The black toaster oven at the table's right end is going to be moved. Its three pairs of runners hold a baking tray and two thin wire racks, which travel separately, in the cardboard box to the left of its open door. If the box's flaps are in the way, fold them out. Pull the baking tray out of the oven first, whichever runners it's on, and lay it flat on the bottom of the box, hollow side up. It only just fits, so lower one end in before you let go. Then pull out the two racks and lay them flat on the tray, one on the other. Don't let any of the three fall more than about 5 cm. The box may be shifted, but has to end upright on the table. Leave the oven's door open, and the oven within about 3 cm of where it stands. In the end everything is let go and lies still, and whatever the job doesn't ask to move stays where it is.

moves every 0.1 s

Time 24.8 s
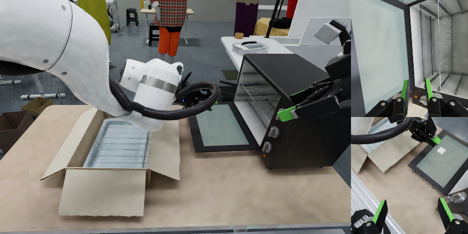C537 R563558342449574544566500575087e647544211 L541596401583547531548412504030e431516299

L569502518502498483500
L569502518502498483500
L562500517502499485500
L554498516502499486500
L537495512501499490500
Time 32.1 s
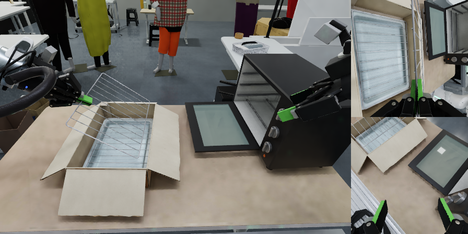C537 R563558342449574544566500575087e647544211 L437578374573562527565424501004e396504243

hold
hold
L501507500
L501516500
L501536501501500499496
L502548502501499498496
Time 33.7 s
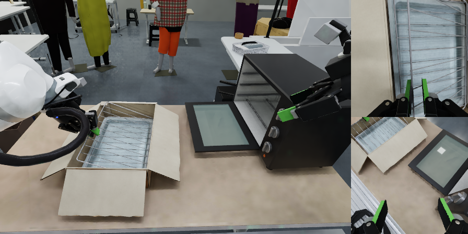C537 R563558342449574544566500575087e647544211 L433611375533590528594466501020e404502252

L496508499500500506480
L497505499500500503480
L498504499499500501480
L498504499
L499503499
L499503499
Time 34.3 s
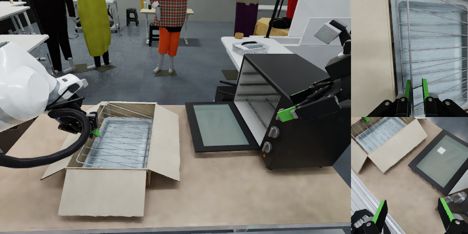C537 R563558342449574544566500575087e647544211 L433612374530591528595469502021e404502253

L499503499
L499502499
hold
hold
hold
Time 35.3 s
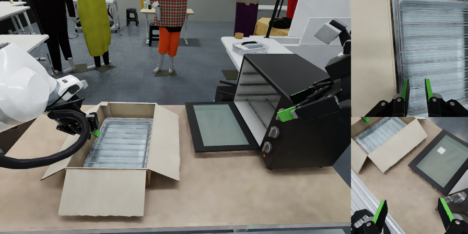C537 R563558342449574544566500575087e647544211 L432613374529592528595470501030e404502252

L499488501
L492479499
L486471499
L474461498
L467458497
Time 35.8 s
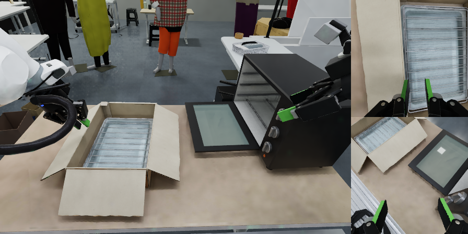C537 R563558342449574544566500575087e647544211 L424599374529591528595469501030e404503244

L461461496
L462467495
L473479497
L483486498
L496494500
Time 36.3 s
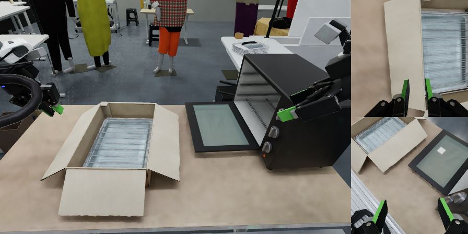C537 R563558342449574544566500575087e647544211 L410587372530591528595469501030e404505238

L498497500
hold
hold
hold
hold
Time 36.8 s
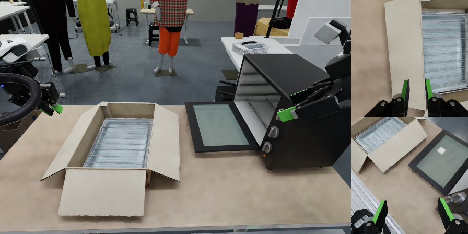C537 R563558342449574544566500575087e647544211 L409586372530591528595469501030e403505238

hold
hold
hold
hold
hold
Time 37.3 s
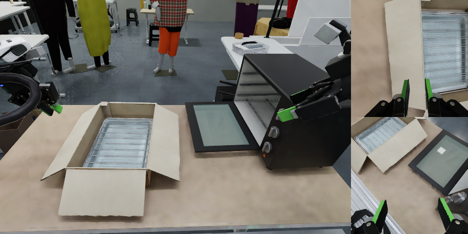C537 R563558342449574544566500575087e647544211 L409586372530591528595469501030e403505238

hold
hold
hold
hold
hold
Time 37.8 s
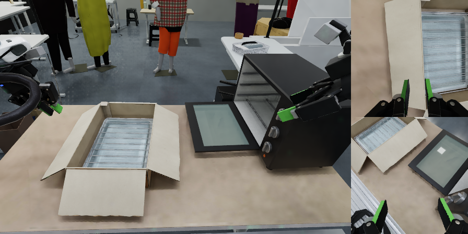C537 R563558342449574544566500575087e647544211 L409586372530591528595469501030e403505238

done
